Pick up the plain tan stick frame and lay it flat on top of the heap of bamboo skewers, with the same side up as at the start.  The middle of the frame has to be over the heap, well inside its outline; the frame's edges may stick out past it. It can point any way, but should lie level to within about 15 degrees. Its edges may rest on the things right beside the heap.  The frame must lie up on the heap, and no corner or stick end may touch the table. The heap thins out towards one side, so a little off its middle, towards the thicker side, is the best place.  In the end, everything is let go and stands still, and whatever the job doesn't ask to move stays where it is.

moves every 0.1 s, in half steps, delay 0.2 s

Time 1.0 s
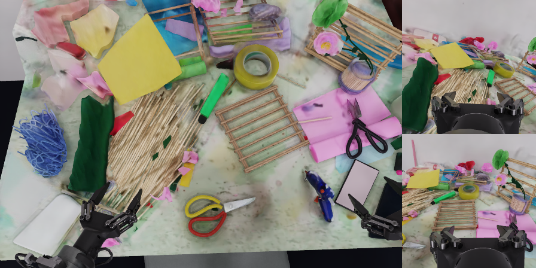C574 R586688274466556576592502540090e623622128 L458701280541538583589464472089e444672132

L687504583504536484500e489544628
L690502572503538490500e488534634
L686502557504538497500e488522638
L680504544504540503500e487510640
L665514530503540510500e487498642
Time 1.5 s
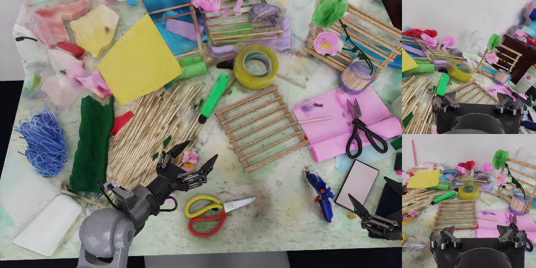C574 R586688274466556576592502540090e623622128 L504702302569527567570455445089e441684164

L646524522504538517500e487486640
L621538512505536523500e488476634
L595548511504534527500e487466627
L569554513506530531500e488456619
L540558517508526533500e489450610
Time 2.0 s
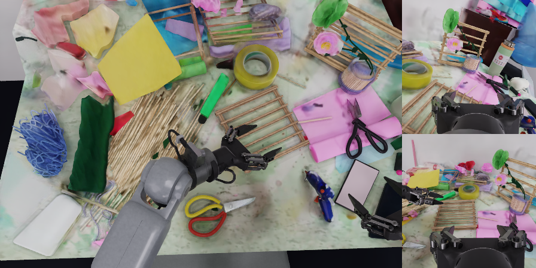C574 R586688274466556576592502540090e623622128 L540706308584534543554463424089e438682196

L515560522508520533500e489448597
L494560529508516533500e490446587
L479554534508514531500e494446576
L469546538508510529500e495450566
L465536536506508527500e497456554
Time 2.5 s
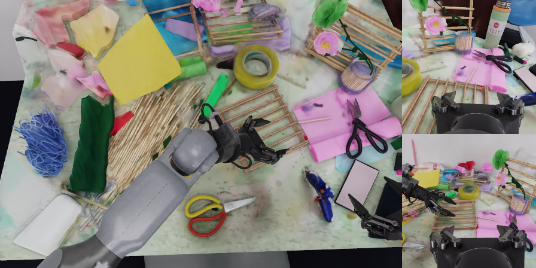C574 R586688274466556576592502540090e623622128 L550720312579555528544482412089e435670223

L467526532505506521500e498462542
L472518527504504515500e498472528
L482514516503502508500e498484516
L493506507e501494506
L500502502
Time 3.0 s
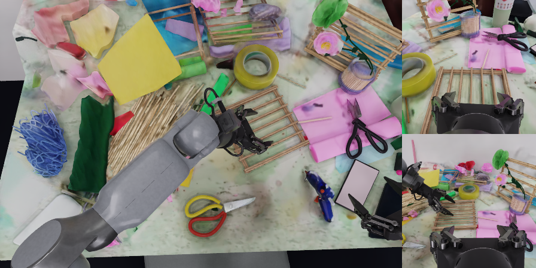C574 R586688274466556576592502540090e623622128 L542728320567569526540496408089e434660235

hold
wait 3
L503506508500500500491
L506514515500500500491
L504528515500500502493
L500542512
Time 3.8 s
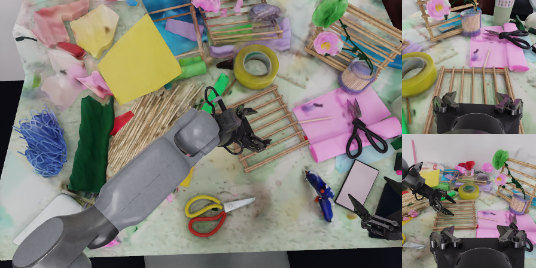C574 R586688274466556576592502540090e623622128 L542730321567569526539497408084e436659236

L499542506
L496536499e507494509
L496526497e499490510
L496516501
L498506502500500500460
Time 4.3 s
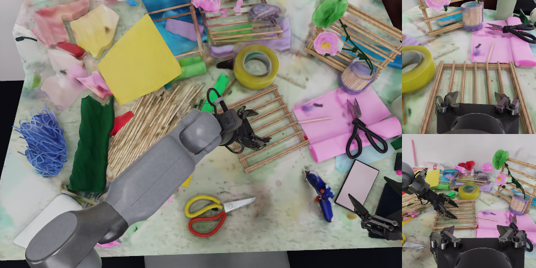C574 R586688274466556576592502540090e623622128 L543738323567570526539497408080e440659238

L500502500500500500460
L500502498500500500460
L498502498500500500460
L498502498500500500460
L500502498500500500460
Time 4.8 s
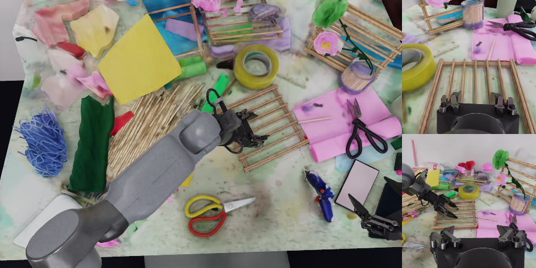C574 R586688274466556576592502540090e623622128 L543739324567570526539497408063e440658239

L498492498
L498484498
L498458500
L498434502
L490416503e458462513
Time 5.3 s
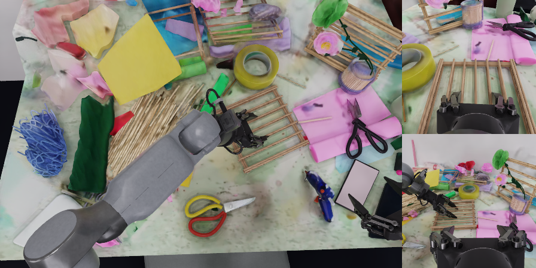C574 R586688274466556576592502540090e623622128 L542737323566570526539497408063e438658239

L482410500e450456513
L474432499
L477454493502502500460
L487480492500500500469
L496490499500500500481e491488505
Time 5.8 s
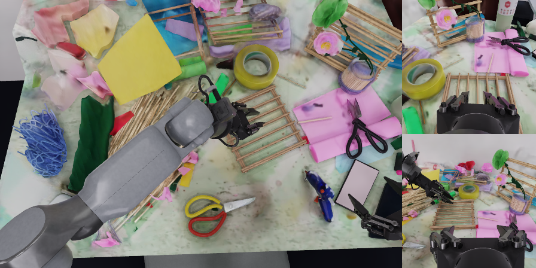C574 R586688274466556576592502540090e623622128 L538720323567570527539498408025e429651240

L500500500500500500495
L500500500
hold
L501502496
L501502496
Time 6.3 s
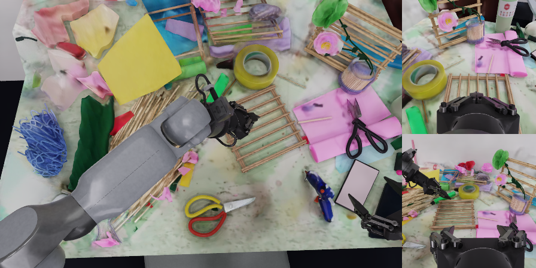C574 R586688274466556576592502540090e623622128 L537717323567570527539498408000e427649241

L501510496498500500540
L503516496498500500540
L506528499498500500540
L510534499500500500540
L508538497500500500539e513494512
L506538499498500500526e512490514
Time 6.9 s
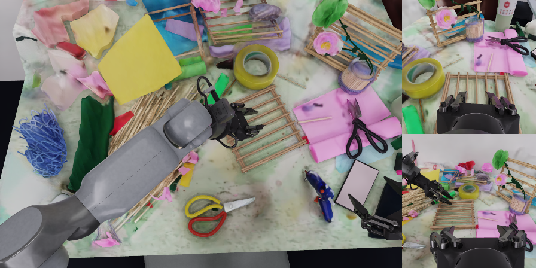C574 R586688274466556576592502540090e623622128 L538721323567569527539497408047e429650241

L501538504500502502511
L506538503
L504540499
L502536498
L500524502
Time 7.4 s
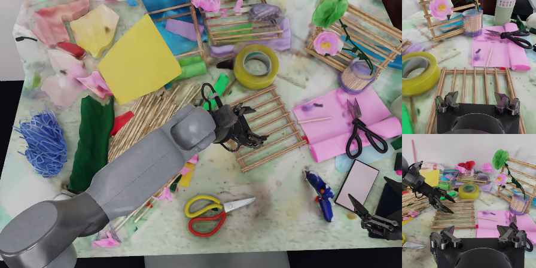C574 R586688274466556576592502540090e623622128 L541730322567569526539497408080e432650242

L500520502
L500520500e507496507
L498520500e507494507
L496514503
L497510504
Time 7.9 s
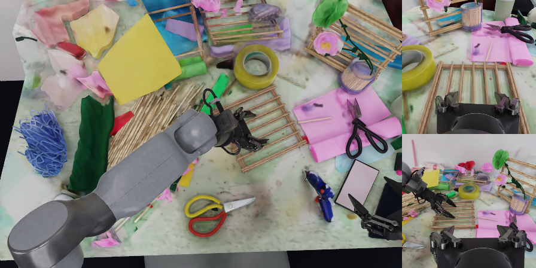C574 R586688274466556576592502540090e623622128 L541736322567569525539496408080e435652242

L500510502
L500514500
L500510500
L498508500
L500506502
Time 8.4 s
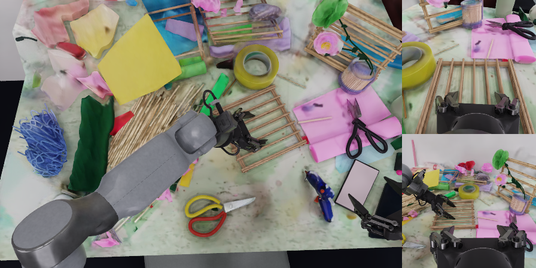C574 R586688274466556576592502540090e623622128 L541739322567569526539497408080e436652243

L500506500500500500460
L500502500500500500460
L498502500500500500460
L498502500500500500460
L498502500500500500460
